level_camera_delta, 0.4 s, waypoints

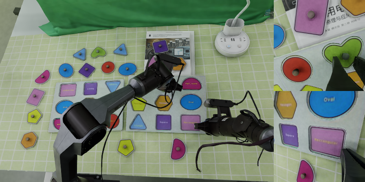R 144 814 218, -38 88 27, 92 39 4, 1. L 6 773 375, 4 95 31, 92 9 -39, 31. Camera 837, -11 90 41, 99 12 0

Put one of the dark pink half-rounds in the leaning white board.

R502502499499500499501 L492466430491567494501
